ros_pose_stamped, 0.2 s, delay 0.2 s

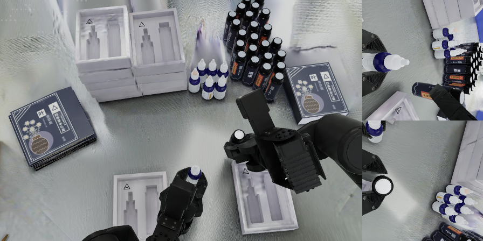R 425 -125 131, 46 20 -86, 39 -92 0, 29. L 371 -16 69, 74 -38 -55, -46 -89 -1, 31. Camera 159 33 842, 43 -3 -90, -8 -100 0
right_pose: {position: {x: 0.4250, y: -0.1246, z: 0.1308}, orientation: {x: -0.946, y: -0.194, z: -0.255, w: 0.051}}
right_gripper: {position: 0.0292}
left_pose: {position: {x: 0.3707, y: -0.0162, z: 0.0688}, orientation: {x: 0.855, y: -0.209, z: 0.462, w: 0.109}}
left_gripper: {position: 0.0306}

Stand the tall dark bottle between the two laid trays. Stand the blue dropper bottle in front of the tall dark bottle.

right_pose: {position: {x: 0.3979, y: -0.0496, z: 0.1082}, orientation: {x: -0.931, y: -0.257, z: -0.251, w: 0.071}}
right_gripper: {position: 0.0187}
left_pose: {position: {x: 0.2965, y: -0.0327, z: 0.0519}, orientation: {x: 0.855, y: -0.224, z: 0.451, w: 0.124}}
left_gripper: {position: 0.0200}
